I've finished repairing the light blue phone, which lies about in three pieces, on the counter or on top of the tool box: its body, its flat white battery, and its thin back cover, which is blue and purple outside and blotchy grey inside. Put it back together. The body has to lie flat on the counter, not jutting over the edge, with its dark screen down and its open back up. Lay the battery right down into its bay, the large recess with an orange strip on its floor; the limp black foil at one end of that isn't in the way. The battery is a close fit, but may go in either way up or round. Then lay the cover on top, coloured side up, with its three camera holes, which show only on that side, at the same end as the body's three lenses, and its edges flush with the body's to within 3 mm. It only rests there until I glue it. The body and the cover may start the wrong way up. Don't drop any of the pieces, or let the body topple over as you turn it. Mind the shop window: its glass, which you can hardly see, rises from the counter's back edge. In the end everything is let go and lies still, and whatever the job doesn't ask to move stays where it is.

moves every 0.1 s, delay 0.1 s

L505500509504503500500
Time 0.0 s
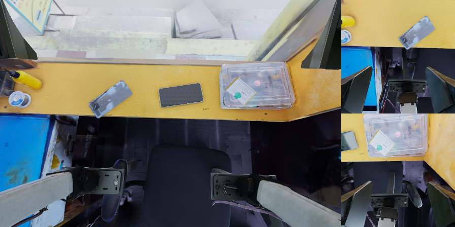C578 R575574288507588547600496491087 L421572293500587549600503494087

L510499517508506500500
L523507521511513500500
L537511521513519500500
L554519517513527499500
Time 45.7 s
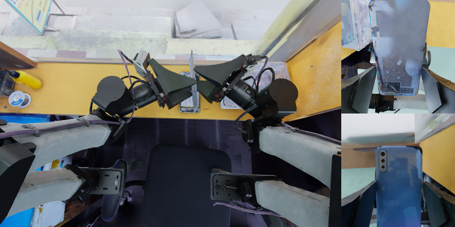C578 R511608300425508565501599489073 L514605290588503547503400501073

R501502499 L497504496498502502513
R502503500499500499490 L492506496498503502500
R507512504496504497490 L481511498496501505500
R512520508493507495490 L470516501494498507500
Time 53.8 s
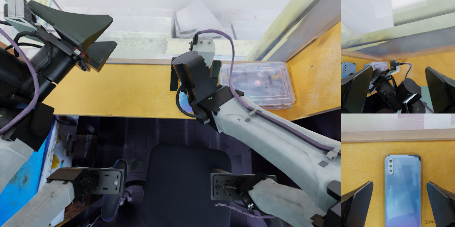C578 R518634311503565576599507491086 L469578311554503584529406485086

R498479502505500503500
R498486501503499502500
R498487501503499502500
R498488501503499502500
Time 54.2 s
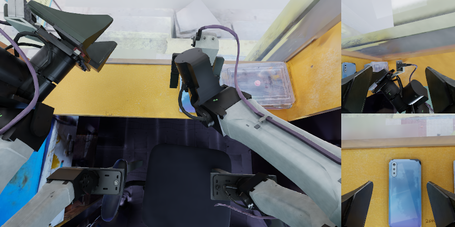C578 R517630311501562578599509491086 L469578311554503584529406485086

R498487501503499502500
R498487501503500502500
R498489501
R499494501
R499497500
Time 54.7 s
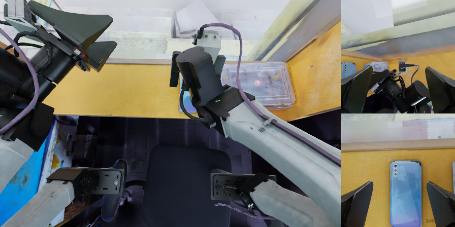C578 R517627312500560580599511491086 L469578311554503584529406485086

R499498500
R499498500
hold
hold
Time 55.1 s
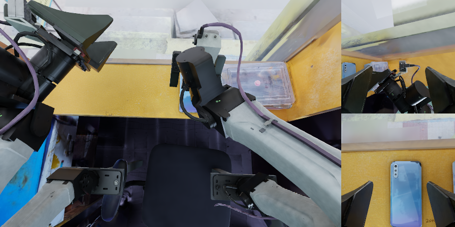C578 R517627312500560580599511491086 L469578311554503584529406485086

hold
hold
hold
hold
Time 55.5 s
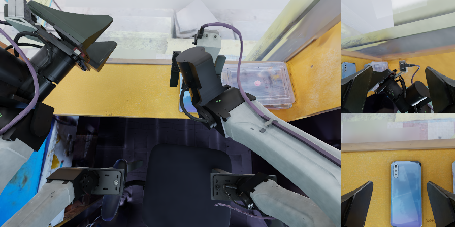C578 R517627312500560580599511491086 L469578311554503584529406485086

hold
hold
hold
hold
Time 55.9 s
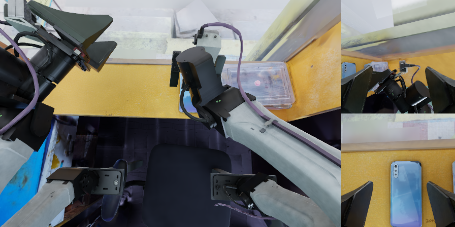C578 R517627312500560580599511491086 L469578311554503584529406485086

done
